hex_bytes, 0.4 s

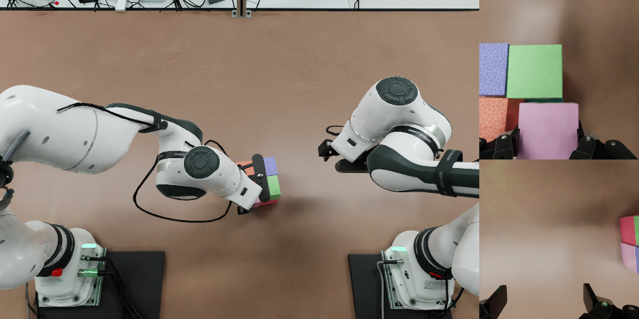R 289 841 331, 0 100 0, -100 0 1, 89. L 23 916 242, 30 95 5, 13 1 -99, 59. Camera 1022, 0 93 36, 100 0 0

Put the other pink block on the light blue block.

8008008008008008000007FF80D8067FF8057F7CB6
